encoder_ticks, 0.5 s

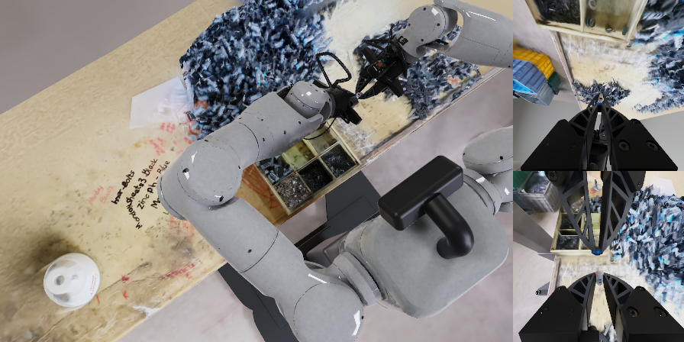R joints -61 -8 48 -112 26 18 67, 323 -230 133, 0 53 -85, 100 -1 0, 10. L joints -20 -77 37 -105 72 -10 5, 321 -182 170, -1 -71 -70, 98 12 -14, 14. Camera 111 250 1176, 18 -12 -98, -57 -82 -1
1353,1958,2590,779,2346,2250,2808,10,1819,1169,2470,850,2868,1935,2110,14

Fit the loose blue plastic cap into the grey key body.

1353,1958,2590,779,2346,2250,2808,0,1832,1152,2471,868,2869,1939,2105,0
